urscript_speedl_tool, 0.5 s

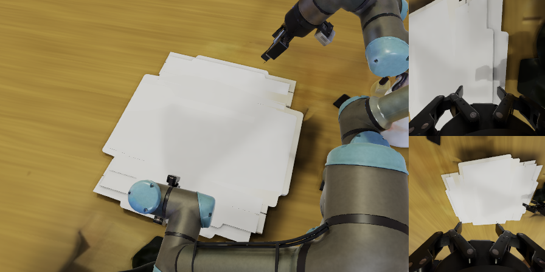R 185 655 704, -41 89 23, -45 2 -89, 88. L -100 993 381, 11 94 32, -29 34 -89, 88. Camera 1070, 0 85 53, 100 0 0

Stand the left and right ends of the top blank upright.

speedl(in_tool([-0.063, -0.015, 0.091, -0.03, 0.27, -0.09]), a=5) # right
rq_move(0) # right
speedl(in_tool([0.001, 0.000, 0.001, 0.00, 0.00, 0.00]), a=5) # left
rq_move(0) # left
